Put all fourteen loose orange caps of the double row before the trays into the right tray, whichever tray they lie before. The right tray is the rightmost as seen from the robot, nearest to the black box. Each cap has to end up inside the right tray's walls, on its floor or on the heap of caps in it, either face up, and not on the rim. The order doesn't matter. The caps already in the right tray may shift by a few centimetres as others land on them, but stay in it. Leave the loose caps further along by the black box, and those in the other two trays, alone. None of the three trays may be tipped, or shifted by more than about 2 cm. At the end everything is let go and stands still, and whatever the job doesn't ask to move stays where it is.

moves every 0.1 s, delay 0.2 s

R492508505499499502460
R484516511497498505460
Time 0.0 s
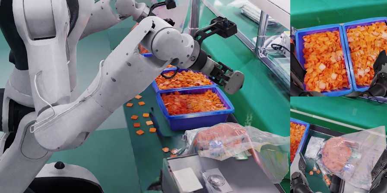C531 R554616469575557534542499409121e449631433 L532646618581558505504503400121e409641605

R479521514496497506460e484489482
R477521516496497506460e482484477
R476524514495497506460
R476523516496496506473
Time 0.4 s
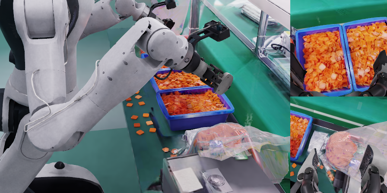C531 R548622473571562534544499410071e445629430 L532646618581558505504503400121e409641605

R477523516496496506488e488484482
R477523516496497506500e490478477
R475525514495496507500
R475523515496496506500
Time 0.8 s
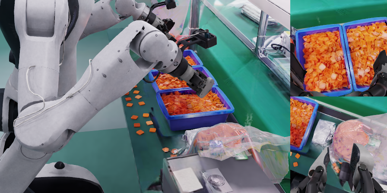C531 R541629479565568534547498412038e440626425 L532646618581558505504503400121e409641605

R477522515496497506500e497484486
R476523516496497506500e501479483
R476523514495496506500
R476523515495496506500
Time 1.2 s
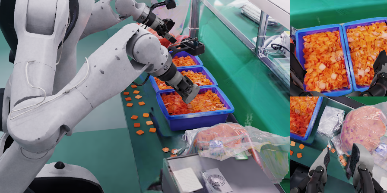C531 R531639486557576532551497414037e438620420 L532646618581558505504503400121e409641605

R476522515496497506500
R476521516497497506500e510485491
R477521515496496506500e513484490
R477522513495495506500
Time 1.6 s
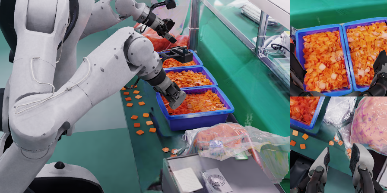C531 R522647491550581530555497416037e439617417 L532646618581558505504503400121e409641605

R477521515496497506500
R477521516497497506500
R477520518497496506500e514502504
R478521517497497506500e516502505
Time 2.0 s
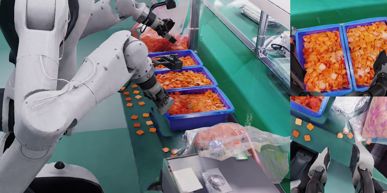C531 R512657497541587526559497419037e444615416 L532646618581558505504503400121e409641605

R481522515496497505500
R481523517497497505500
R481524520497497506500
R481524519497497507500e516511514
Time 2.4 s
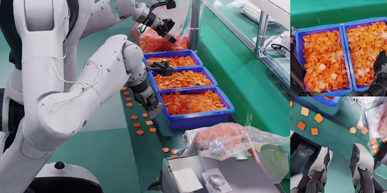C531 R504666503533591523562497422037e448617419 L532646618581558505504503400121e409641605

R484524521498497506500e519509514
R487524519497497505500
R492514512498498503500
R493513511
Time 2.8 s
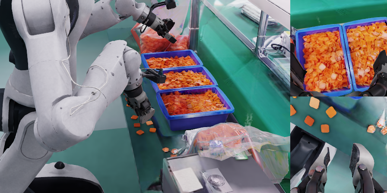C531 R497676511524595520566499424037e453623425 L532646618581558505504503400121e409641605

R494516511e509501505
R490517512e511500505
R495509506
R497509504
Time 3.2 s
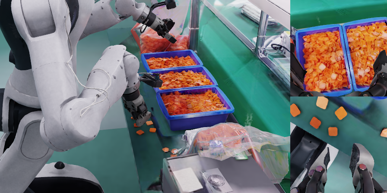C531 R494682516522595520566500425037e455626429 L532646618581558505504503400121e409641605

R498510505
R497510504e507498502
R496508503e509497500
R499507501
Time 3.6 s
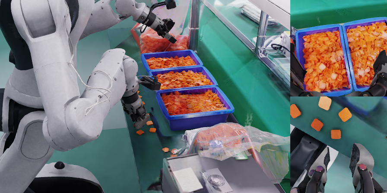C531 R494685517523595520566499425037e456626430 L532646618581558505504503400121e409641605

R499507501
R498506501
R498506502
R497505502
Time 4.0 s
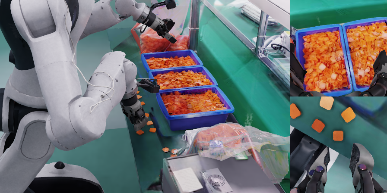C531 R493688518522595520566500425037e458626430 L532646618581558505504503400121e409641605

R498503502e506498501
R499502501e506497500
hold
hold
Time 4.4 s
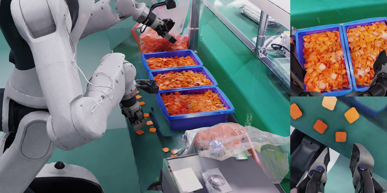C531 R492690519522595520566500425037e458626431 L532646618581558505504503400121e409641605

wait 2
R500502500
R501504502
R502505503
R502505504
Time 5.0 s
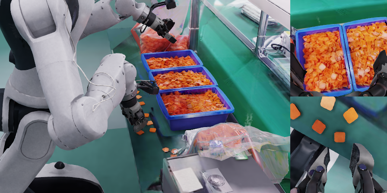C531 R492691519522596519566500425037e459626431 L532646618581558505504503400121e409641605

R501505504
R501505504
R501505504
R501505504e506500503
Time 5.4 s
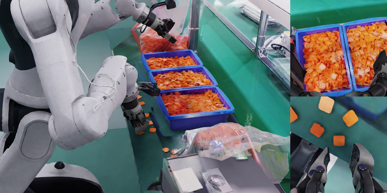C531 R493693519522596519566499425037e459626432 L532646618581558505504503400121e409641605

R501505504e506499503
R503504503
R501505503
R500505503
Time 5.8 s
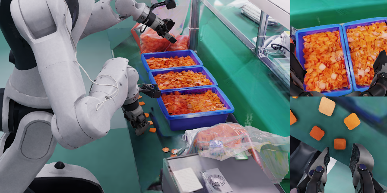C531 R494695520522596519566500425037e461626432 L532646618581558505504503400121e409641605

R500504502
R499503502
R498503502
R498503502
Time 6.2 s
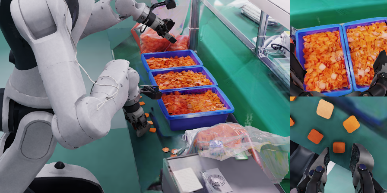C531 R495696521523595519566499425037e461627433 L532646618581558505504503400121e409641605

R499503501
R499503501
R499503501
R499502502
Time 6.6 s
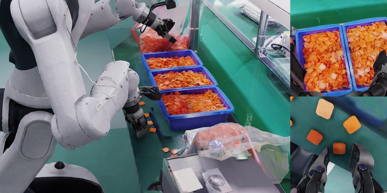C531 R494697521523595519566499425037e460627433 L532646618581558505504503400121e409641605

R500500500
hold
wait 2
R500501500500500500463
R500501500500500500463
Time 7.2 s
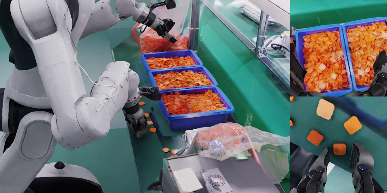C531 R494698521522595520566500425037e460627433 L532646618581558505504503400121e409641605

R500501500500500500476
R500500500500500500480
R500494500500500500480
R500487500500500500480
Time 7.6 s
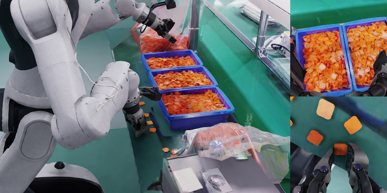C531 R494698521522595520567500425020e460627433 L532646618581558505504503400121e409641605

R507473503501499499490
R514462505501497498490
R521460507501496498490
R524463508501496498490
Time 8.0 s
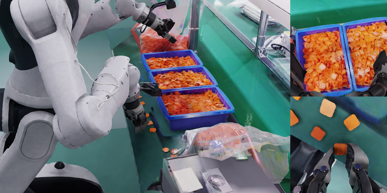C531 R495691521521596520567500426020e462626433 L532646618581558505504503400121e409641605

R527464508502496498490e527485504
R526464510502496499490e529482504
R518477504500498498490
R508491502
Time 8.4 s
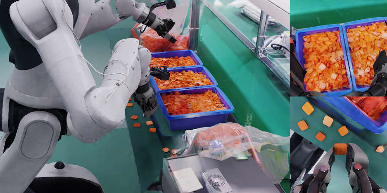C531 R503677523520595522572501430020e470622434 L532646618581558505504503400121e409641605

R500499502
R499499502
R499499502
R499499502
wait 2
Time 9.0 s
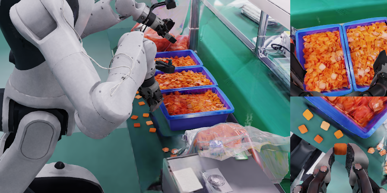C531 R506674524521595522572500431020e474619434 L532646618581558505504503400121e409641605

hold
R512500503
R524500506500498500490
R533500508
R535500509501499499490e519490510
R534500509e520487509
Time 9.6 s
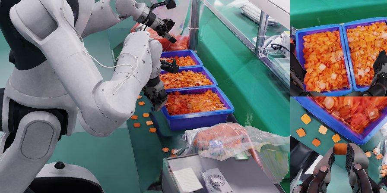C531 R512674525520595522574500432020e476619437 L532646618581558505504503400121e409641605

R535500506500498499490
R535500508
R534501508501499499490
R534503509
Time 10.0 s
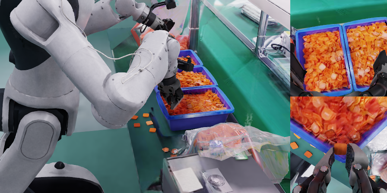C531 R525675528520595523576500434020e483616441 L532646618581558505504503400121e409641605

R532507509501499500490e515492516
R527511508e513493514
R523514504499498499490
R511510503500499500517
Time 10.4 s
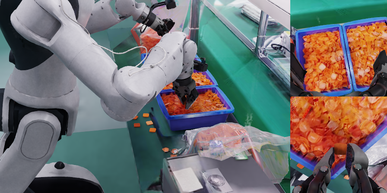C531 R538677532520595525577500436020e488615447 L532646618581558505504503400121e409641605

R503503501500500500517
R494490499500498500515
R488481496500497500500
R479484494501497500500
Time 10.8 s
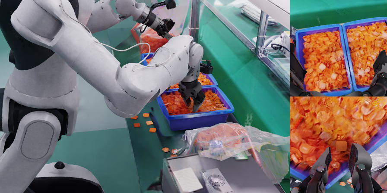C531 R541679533520595525578500437033e489614449 L532646618581558505504503400121e409641605

R473491492501498499500e494492478
R467499490501497500500e492493478
R467501490500496500500
R467501490500497500500
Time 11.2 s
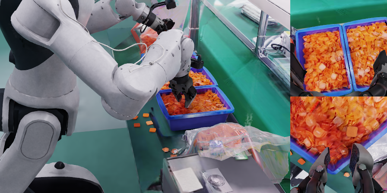C531 R534674532520594527580500440036e488612444 L532646618581558505504503400121e409641605

R466501490500497500500
R466503490500497500500
R467504490500497500500
R466508490500497500500
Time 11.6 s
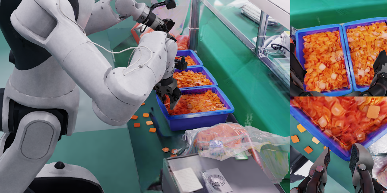C531 R519674528519594528583500445036e483611436 L532646618581558505504503400121e409641605

R467510491501497500500
R473519492501497501500
R480527493500497500500
R490530494499497500500
